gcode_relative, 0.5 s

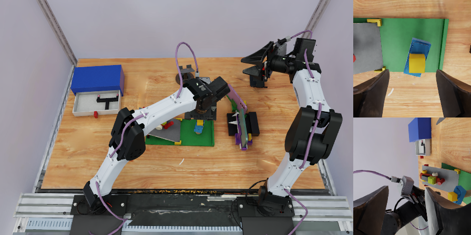R 442 -232 289, 52 81 -27, -7 -27 -96, 50. L 314 -69 132, 46 0 -89, -3 -100 -1, 62. Camera -196 -4 958, 52 2 -85, 1 -100 -2

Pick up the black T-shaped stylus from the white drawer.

T1 G91 G1 X0.0 Y0.0 Z0.0 A0.0 B0.0 C0.0 S49.6
T2 G91 G1 X2.0 Y-4.4 Z7.2 A-1.3 B-0.6 C0.0 S62.3
